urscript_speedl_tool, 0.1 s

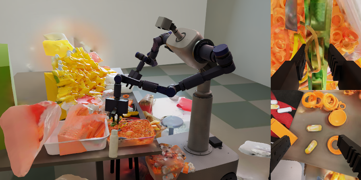R -59 737 2108, -50 83 -24, -42 0 91, 63. L -130 768 1500, -7 98 -19, -94 0 33, 24. Camera 861, 0 34 94, 100 0 0

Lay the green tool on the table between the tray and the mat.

speedl(in_tool([0.000, 0.000, 0.000, 0.00, 0.00, 0.00]), a=5) # right
rq_move(56) # right
speedl(in_tool([-0.173, -0.112, -0.108, -0.05, -0.03, 0.27]), a=5) # left
rq_move(213) # left
